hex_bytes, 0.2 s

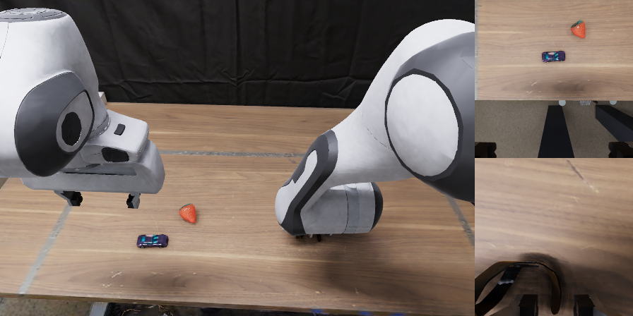R 202 684 464, 1 100 0, 99 -1 11, 25. L -209 409 336, 0 100 -2, 100 0 -4, 78. Camera 714, 0 69 73, 100 0 0

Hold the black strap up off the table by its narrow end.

800800849800800800ABA800800800800800800000
